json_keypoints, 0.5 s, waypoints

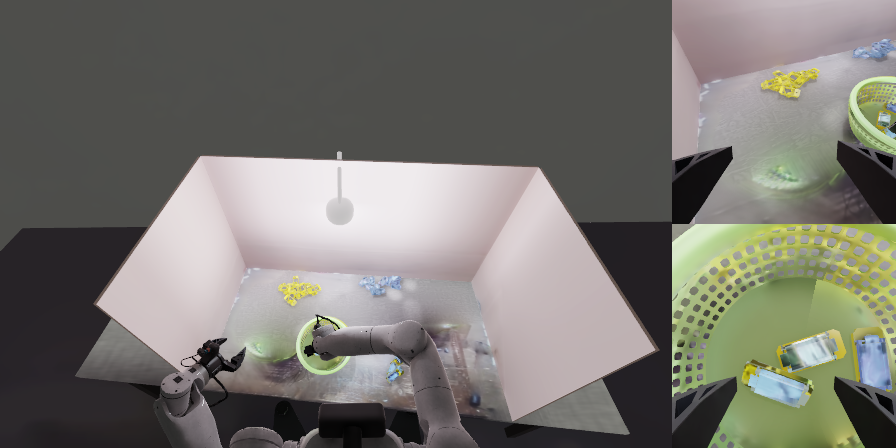R 420 106 51, 29 14 -95, 36 -93 -3, 72. L 366 411 229, 76 -31 -56, -39 -92 -3, 90. Camera -52 13 1322, 68 2 -73, 1 -100 -2
{"right": {"points": [385.3, 89.2, 164.2, 403.3, 148.7, 51.7, 436.5, 63.2, 49.3]}, "left": {"points": [274.6, 448.1, 296.9, 344.8, 360.3, 227.7, 388.0, 461.2, 230.7]}}

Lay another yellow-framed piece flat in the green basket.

{"right": {"points": [366.7, 106.0, 149.2, 411.5, 159.3, 41.2, 416.0, 67.7, 36.8]}}
